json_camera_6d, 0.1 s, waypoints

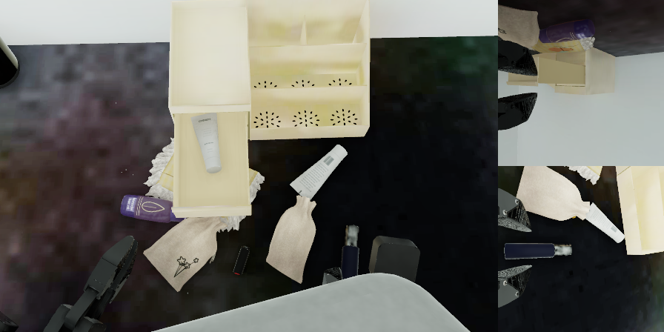R 163 168 788, 7 -20 98, 99 13 -4, 47. L -180 120 771, 48 -82 30, 0 -35 -94, 23. Camera 883, 0 -34 -94
{"right": {"position": [0.163, 0.168, 0.788], "rotation": [0.119, -0.970, -0.211, 0.991, 0.130, -0.039], "gripper": 0.047}, "left": {"position": [-0.180, 0.120, 0.771], "rotation": [-0.879, -0.448, 0.165, 0.000, -0.345, -0.939], "gripper": 0.023}}

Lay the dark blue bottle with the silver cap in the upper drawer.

{"right": {"position": [0.165, 0.170, 0.789], "rotation": [0.121, -0.971, -0.207, 0.990, 0.133, -0.043], "gripper": 0.048}, "left": {"position": [-0.180, 0.120, 0.770], "rotation": [-0.879, -0.449, 0.160, 0.005, -0.344, -0.939], "gripper": 0.024}}
